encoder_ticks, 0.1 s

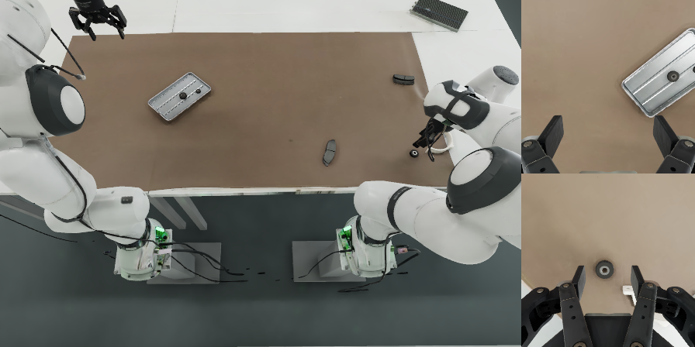R joints -11 -32 -29 -160 -9 131 -82, 291 -599 80, 6 11 -99, 79 -61 -2, 56. L joints 2 1 -1 -98 1 98 -1, 563 463 292, -1 3 -100, 9 -100 -3, 87. Camera -238 -21 957, 42 -1 -91, -2 -100 0
1920,1688,1720,226,1945,3540,1115,56,2075,2058,2034,937,2061,3168,2040,87

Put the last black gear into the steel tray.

1900,1670,1695,199,1924,3558,1080,56,2075,2058,2034,937,2061,3168,2040,87
